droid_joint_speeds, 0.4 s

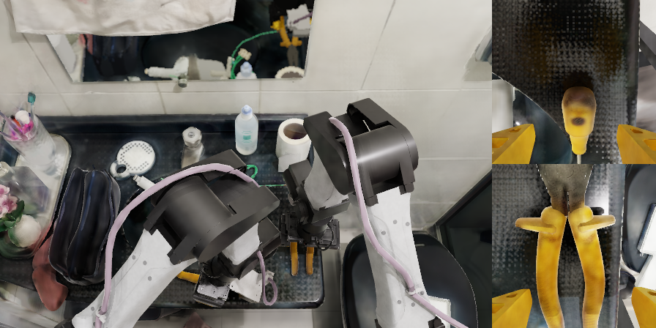R joints 20 142 49 5 2 23, 269 -137 34, 5 -1 -100, -7 -100 1, 71. L joints -51 143 51 -7 -12 55, 185 67 38, 7 26 -96, -96 28 0, 56. Camera -47 -2 1027, 45 0 -89, -1 -100 0

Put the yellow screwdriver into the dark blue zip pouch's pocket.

[-0.16, -0.62, -0.35, -0.14, 0.03, -0.20, 0.24, 0.00, 0.20, 0.09, 0.09, 0.00, -0.01, 0.47]
